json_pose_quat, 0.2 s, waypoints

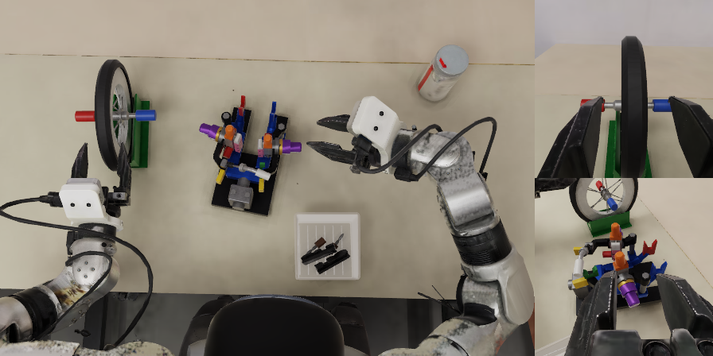R 324 -51 186, 28 86 -42, 95 -32 -2, 28. L 301 244 150, 99 6 -9, 6 -100 0, 45. Camera 72 8 938, 25 1 -97, 5 -100 0
{"right": {"position": [0.324, -0.051, 0.186], "rotation": [0.320, -0.688, -0.488, -0.433], "gripper": 0.028}, "left": {"position": [0.301, 0.244, 0.150], "rotation": [0.018, -0.737, -0.022, -0.675], "gripper": 0.045}}

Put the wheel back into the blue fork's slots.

{"right": {"position": [0.324, -0.051, 0.187], "rotation": [0.322, -0.684, -0.490, -0.433], "gripper": 0.029}, "left": {"position": [0.327, 0.248, 0.149], "rotation": [0.021, -0.738, -0.026, -0.674], "gripper": 0.046}}
